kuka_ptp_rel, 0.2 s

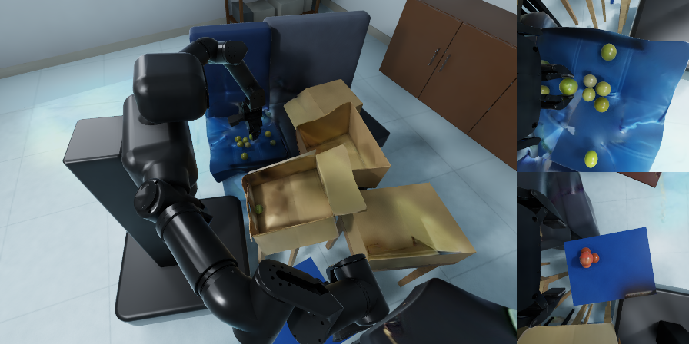R joints 61 -115 -26 -87 59 -56 10, 352 -483 215, 0 0 -100, -3 100 0, 105. L joints 87 138 15 -73 -36 -26 -4, 373 443 57, 0 0 -100, -13 99 0, 36. Camera 110 -566 1126, 17 57 -80, 96 -28 0

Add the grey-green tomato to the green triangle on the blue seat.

L: PTP_REL {A1 3.04, A2 0.89, A3 0.66, A4 2.33, A5 0.17, A6 0.76, A7 1.08}
L: GRIP(31.6)
